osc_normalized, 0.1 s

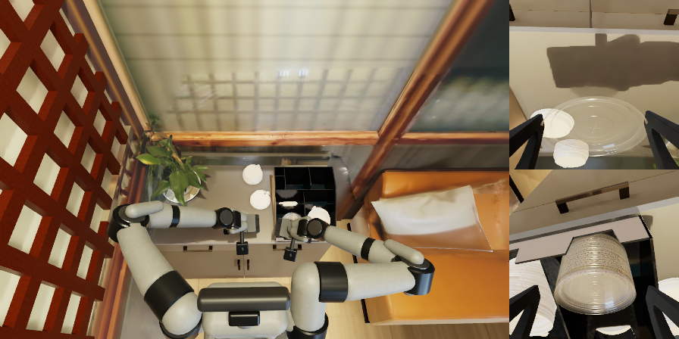R 313 -179 107, 26 -5 -97, 23 97 1, 89. L 335 19 114, 25 1 -97, -5 100 0, 86. Camera -88 -6 1237, 52 -2 -85, -1 -100 2

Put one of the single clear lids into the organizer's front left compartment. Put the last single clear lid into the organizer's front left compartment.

[-0.032, -0.136, 0.023, 0.010, -0.020, 0.079, -1.00, -0.009, -0.138, 0.024, -0.006, -0.004, -0.067, -0.80]
